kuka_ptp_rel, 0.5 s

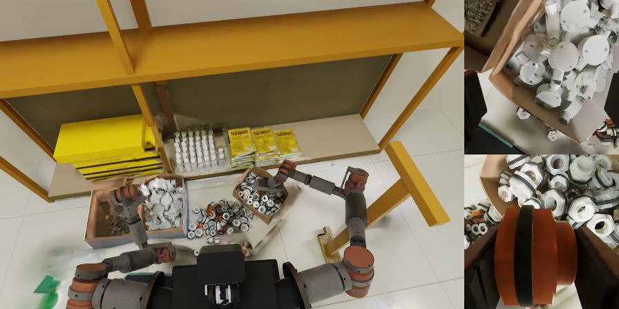R joints -26 57 12 -77 64 62 63, 545 -230 277, 27 21 -94, -7 -97 -23, 36. L joints -114 -107 74 -118 22 121 -28, 457 442 346, 25 -1 -97, 64 -75 17, 72. Camera -124 -23 1629, 56 -3 -83, -7 -100 -1

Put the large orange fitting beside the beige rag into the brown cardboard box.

R: PTP_REL {A1 -3.87, A2 6.22, A3 2.29, A4 17.21, A5 -2.71, A6 -6.75, A7 -9.76}
R: GRIP(24.4)
